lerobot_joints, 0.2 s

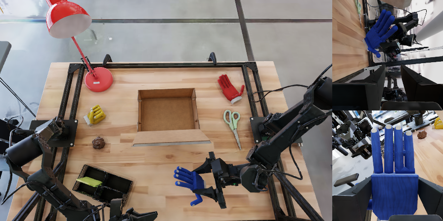R joints 45 90 39 28 36 39, -221 -99 154, -12 93 -34, 92 -3 -39, 61. L joints -56 126 78 44 -76 -86, -313 40 196, 36 -93 -2, -12 -7 99, 21. Camera -253 8 834, 40 -2 -92, -2 -100 1
{"right_j1.pos": 45.2, "right_j2.pos": 90.4, "right_j3.pos": 38.5, "right_j4.pos": 27.6, "right_j5.pos": 35.7, "right_j6.pos": 38.8, "right_grip.pos": 76, "left_j1.pos": -55.6, "left_j2.pos": 126.1, "left_j3.pos": 78.3, "left_j4.pos": 44.2, "left_j5.pos": -76.3, "left_j6.pos": -85.8, "left_grip.pos": 27}

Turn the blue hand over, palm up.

{"right_j1.pos": 45.4, "right_j2.pos": 99.0, "right_j3.pos": 45.2, "right_j4.pos": 39.9, "right_j5.pos": 43.9, "right_j6.pos": 49.4, "right_grip.pos": 25, "left_j1.pos": -55.6, "left_j2.pos": 126.1, "left_j3.pos": 78.3, "left_j4.pos": 44.2, "left_j5.pos": -76.3, "left_j6.pos": -85.8, "left_grip.pos": 27}
